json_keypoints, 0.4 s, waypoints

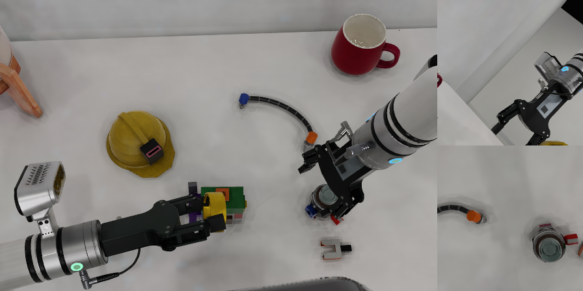R 314 -147 142, 4 27 -96, -95 -30 -12, 61. L 280 10 193, 14 -99 -1, -71 -11 69, 50. Camera 98 21 775, 43 -5 -90, -12 -99 0
{"right": {"points": [309.3, -180.1, 257.8, 352.1, -135.4, 147.4, 275.7, -159.5, 137.5]}, "left": {"points": [263.7, 128.8, 193.9, 255.4, 6.2, 216.8, 305.4, 13.8, 168.5]}}

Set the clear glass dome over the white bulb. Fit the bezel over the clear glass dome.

{"right": {"points": [289.2, -178.5, 279.4, 336.1, -103.4, 188.7, 260.3, -125.5, 168.0]}, "left": {"points": [253.1, 123.4, 203.7, 267.0, 8.0, 245.2, 299.9, 9.3, 197.2]}}
